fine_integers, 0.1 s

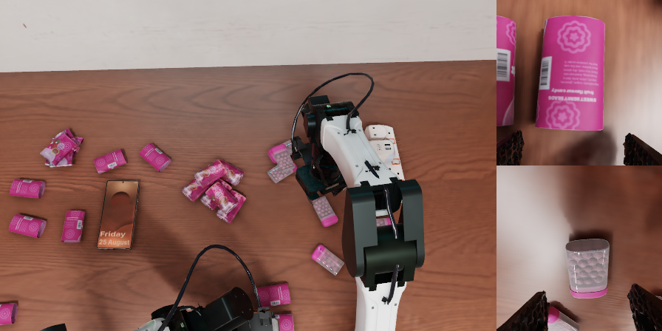R 370 -220 61, -21 -8 -97, 37 -93 -1, 54. L 104 -57 20, 3 -55 -83, -100 -5 0, 60. Camera 53 -43 920, 42 -2 -91, -3 -100 0
36976,-22049,6056,30331,5755,-3494,5421,10441,-5659,1978,19362,-18502,5878,6010

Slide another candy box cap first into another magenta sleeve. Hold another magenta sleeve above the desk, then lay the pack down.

36975,-22049,6056,30331,5755,-3494,5532,16474,-4139,6569,22242,-15063,7824,6083
